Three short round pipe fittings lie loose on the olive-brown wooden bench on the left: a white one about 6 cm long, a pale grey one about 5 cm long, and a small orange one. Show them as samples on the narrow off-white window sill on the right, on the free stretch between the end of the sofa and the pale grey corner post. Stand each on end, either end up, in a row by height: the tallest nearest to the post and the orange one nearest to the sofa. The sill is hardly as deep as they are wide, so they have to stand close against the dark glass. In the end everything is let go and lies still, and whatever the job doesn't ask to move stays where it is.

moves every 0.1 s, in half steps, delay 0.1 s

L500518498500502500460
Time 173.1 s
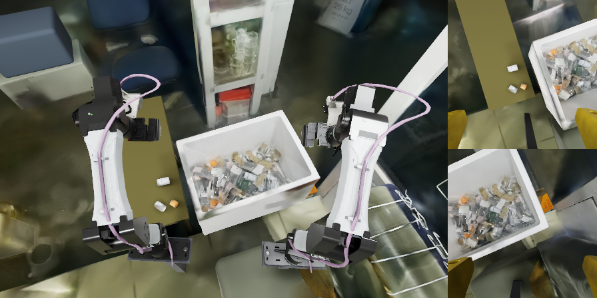C560 R573663353501592539600501494094 L437664361500587549600499503094

L500536496500504500460
L501568492502508502477
L499582492506512504500
L499602492510516505500
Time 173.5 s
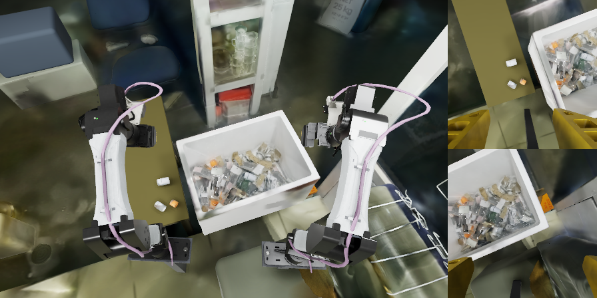C560 R573663353501592539600501494094 L437677358501590544600499500053

L496612500514518505500
L498622506516520505500
L497624512518522505500
L499622520520524505500
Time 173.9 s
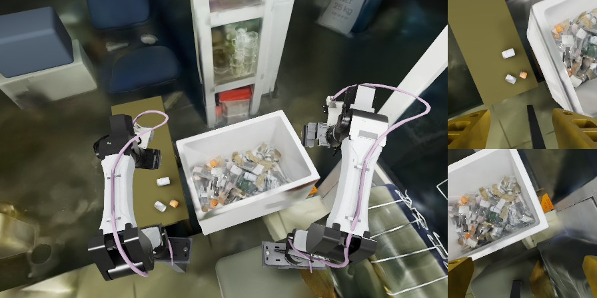C560 R573663353501592539600501494094 L437702353504591541600499493053

L496620524522524507500
L498620526522524507500
L496618530522522507500
L496622534522522505500
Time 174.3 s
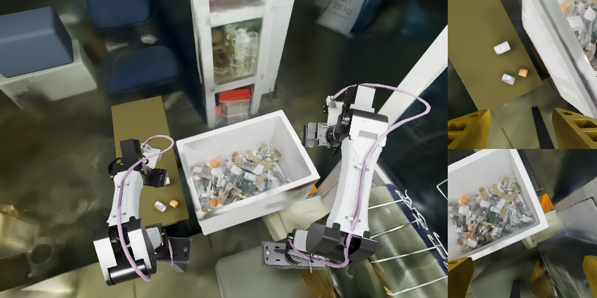C560 R573663353501592539600501494094 L438727350507591541599501483053

L496626536520520505500
L496626538522520505500
L497622546524520508500
L495620554528518508500
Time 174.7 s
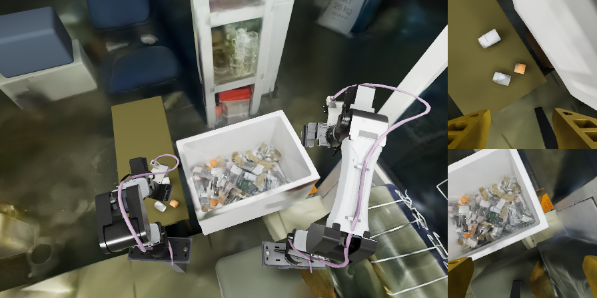C560 R573663353501592539600501494094 L439753347510593536597499475053

L494618562530518508500
L493618572534518508500
L493616578536518508500
L493602584536516508500
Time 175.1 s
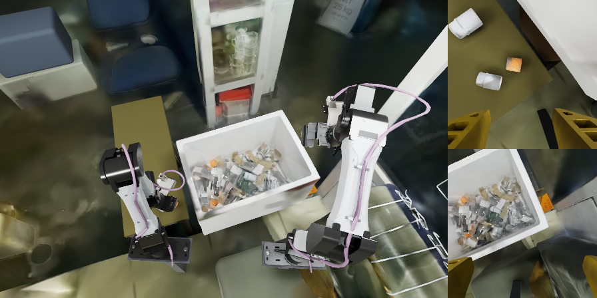C560 R573663353501592539600501494094 L440779346513593533595499468053

L494588588536514508500
L497568576532512506500
L502558556524512504500
L506542532514508501500
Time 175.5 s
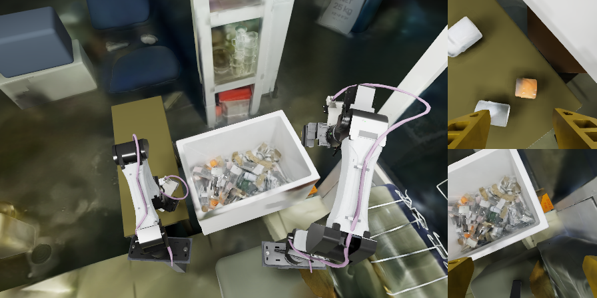C560 R573663353501592539600501494094 L438794356511589544593507464053

L509532521508508501500
L511516513506506498500
L510510505504506498500
L510506499
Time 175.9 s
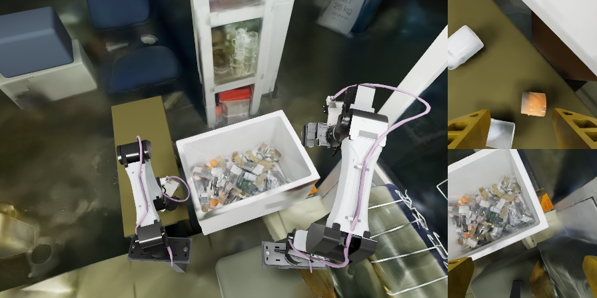C560 R573663353501592539600501494094 L438797359510587548593509463053

L510506497
L510506495
L510506495
L510506495
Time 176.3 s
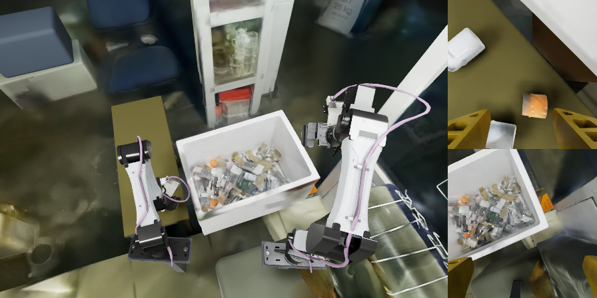C560 R573663353501592539600501494094 L438798359510587548592509463053

L508504497
L504502498
hold
hold
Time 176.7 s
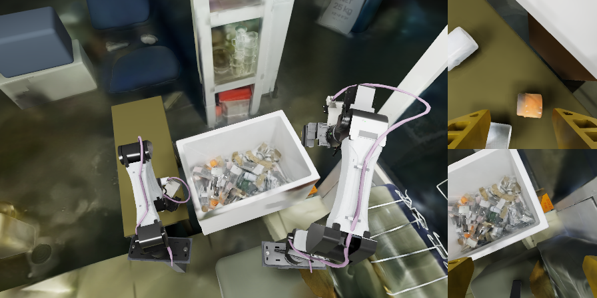C560 R573663353501592539600501494094 L440798358512587547592508461053

hold
hold
L500518498498506502500
L502534496498512504500
L502556494496512504500
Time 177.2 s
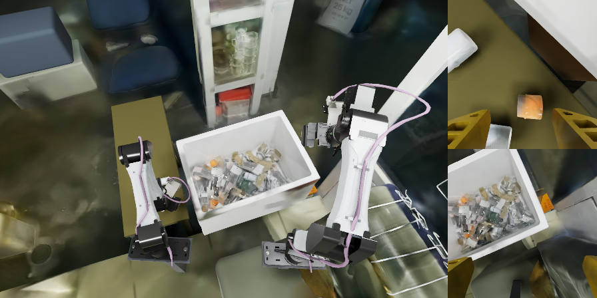C560 R573663353501592539600501494094 L440800359513587547591509459053

L505568490494510502500
L502562494494506500500
L500550498
L500530498
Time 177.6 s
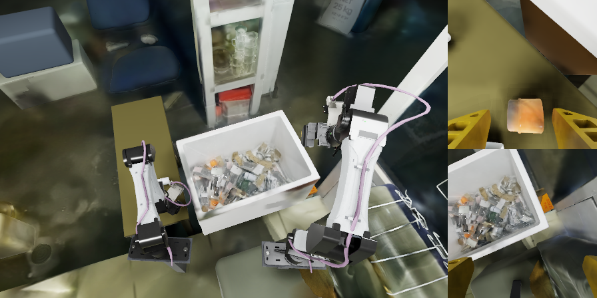C560 R573663353501592539600501494094 L440811358514588544589508455053

L500522496
L500512494
L500506498
hold
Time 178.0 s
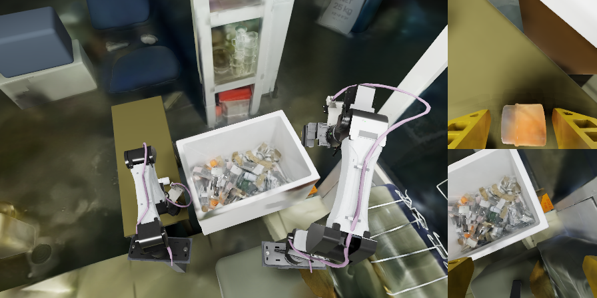C560 R573663353501592539600501494094 L440813358515589544589508455053

hold
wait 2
L498500498498500500471
L498500498498500500471
L500500498498500500485
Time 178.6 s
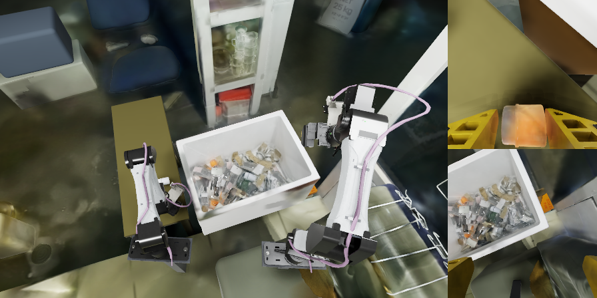C560 R573663353501592539600501494094 L440813358515589544589508455031

L500500498498500500494
L500500500500500500494
L500500500500498500494
L500480500500500500504
L500460500502500500500
L498420500504494496500
L495384512509488491500
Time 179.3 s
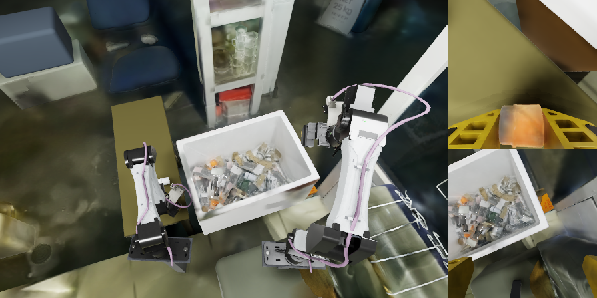C560 R573663353501592539600501494094 L441810354515590541589506454031

R494504502502496502460 L490366527512468473500
R486508503506492502460 L486366531511450457500
R472518506510484505473 L489380521506440442500
R459522509516478507493 L497392508500436434500
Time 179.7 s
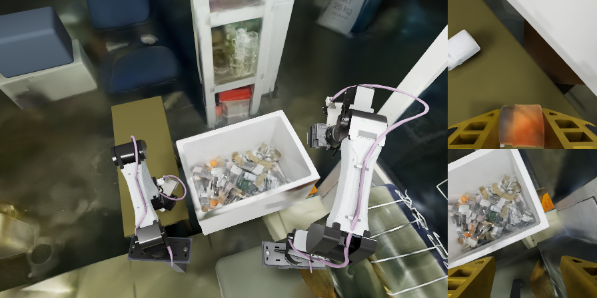C560 R573666352500592538600502496053 L438789359519584551596495472031

R447520515525470510500 L504402502499436428500
R441518520531466512500 L506404502497436426500
R436518526533462512500 L506404504499434426500
R432516530535460512500 L505400508499434426500
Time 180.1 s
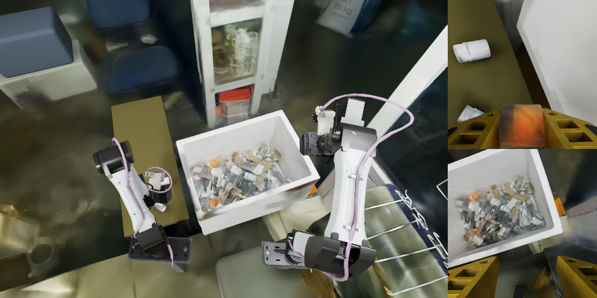C560 R565673352490589544599507509050 L437774360528576558593464504031

R432516532537460512500 L507398509499436424500
R434514532537460512500 L507394510499436422500
R434510532537460514500 L517386513497440418500
R434508532539460515500 L527376514497444416500
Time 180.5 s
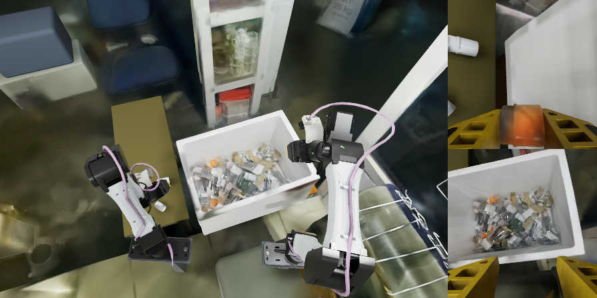C560 R557680354476582551596511527050 L437759360532566568569435531031

R432508530539460515500 L553364515496458412500
R432508526539458515500 L575358515496470410500
R432504526539458515500 L605364515496494414500
R432504526539458515500 L628376510495512420500
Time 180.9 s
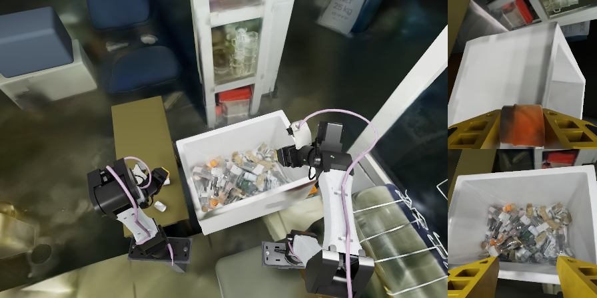C560 R549686356461574555588514544050 L446737364542549576534414537031

R430504524539458515500 L642392507495530429500
R430504524541458515500 L646398507500542440500
R430504522541458515500 L649400514509554450500
R432504522541458515500 L649394526521562459500
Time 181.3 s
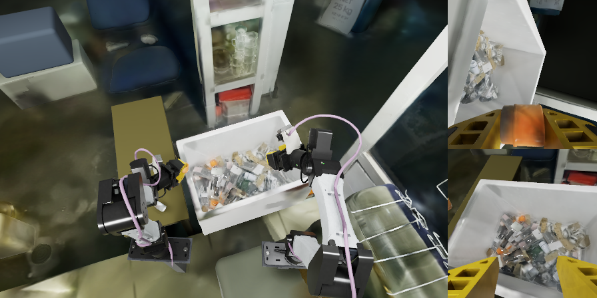C560 R540692358446564555578513561050 L470724364571534562513408536031

R430506524539458515500 L650394530528568466500
R430510522537458516500 L653396526532572468500
R435508520537462514500 L641402519534566472500
R441504516535464514500 L629410514532560474500
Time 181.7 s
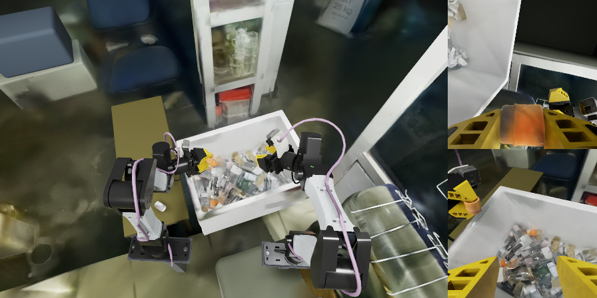C560 R531699360433554551565510575050 L495713368593516533509403523031

R449496515533470512500 L602422509527548478500
R455492511529472512500 L584432507525540482500
R466488506525478510500 L558446504519530485500
R474488502520482507500 L542458503517522489500
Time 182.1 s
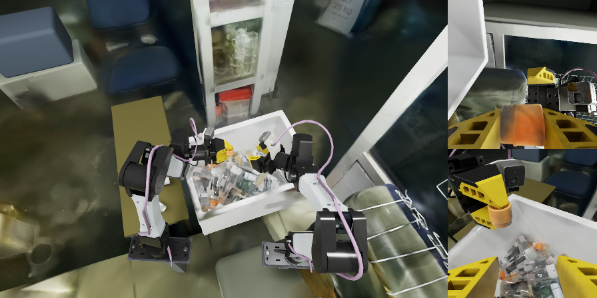C560 R526701362425545548556504583050 L511705370599505510504401513031

R480488499516486505500 L524470500512512493500
R484490497512490505500 L512478501510506495500
R488494495508492505500 L506482502508502497500
R488498493504492504500 L504482504510500497500
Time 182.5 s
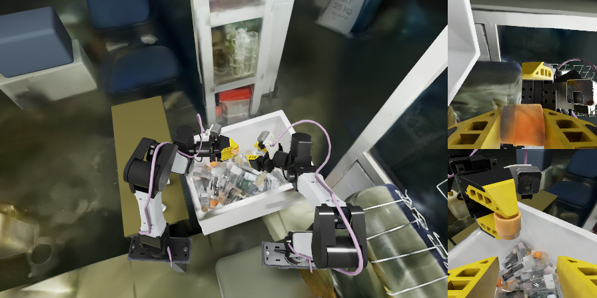C560 R525700363423542549554500584050 L513703369600503505502401511031

R490498493502494504500 L504484506510500497500
R490500493502494502500 L506484506510500497500
R492500493 L504486506508500497500
R494500496 L504490504
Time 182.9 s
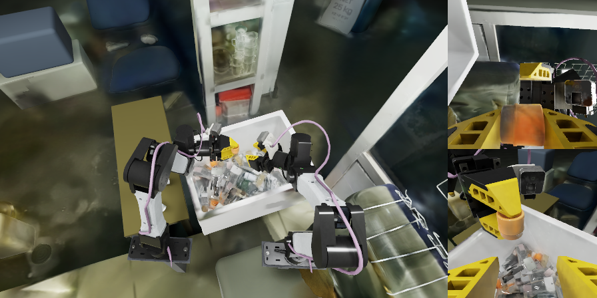C560 R524700362422541547552500585050 L513701370600502505501400508031

L502496502
hold
hold
hold
